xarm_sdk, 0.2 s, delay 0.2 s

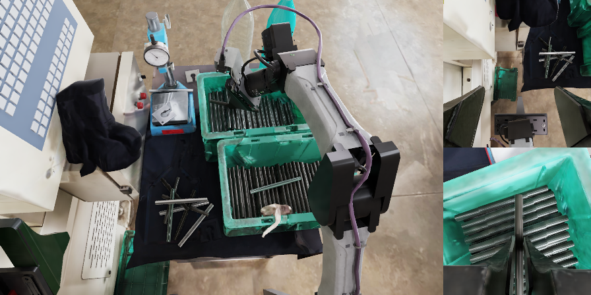R 514 -57 136, 24 73 -64, 95 -31 1, 10. L 155 234 369, 81 -1 -59, -1 -100 0, 87. Camera 107 -10 706, 43 -2 -90, -5 -100 0
right.set_servo_cartesian([513.7, -56.9, 136.4, 179.1, -50.2, 72.9])
right.set_gripper_position(98)
left.set_servo_cartesian([155.1, 234.2, 369.3, -179.6, -53.9, -0.9])
left.set_gripper_position(850)

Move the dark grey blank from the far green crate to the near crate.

right.set_servo_cartesian([508.3, -58.7, 171.3, 174.9, -50.8, 75.6])
right.set_gripper_position(0)
left.set_servo_cartesian([154.9, 234.2, 369.0, -179.6, -54.0, -0.9])
